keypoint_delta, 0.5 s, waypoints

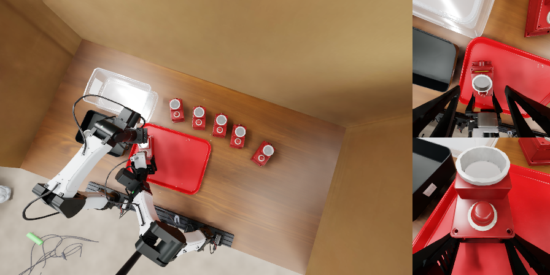R -315 911 -8, -4 73 68, 100 0 7, 67. L -320 798 91, -1 100 5, 100 1 1, 76. Camera 944, 0 99 11, 100 0 0

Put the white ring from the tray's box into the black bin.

R500515501549495509467494500 L505520498496499489505500487
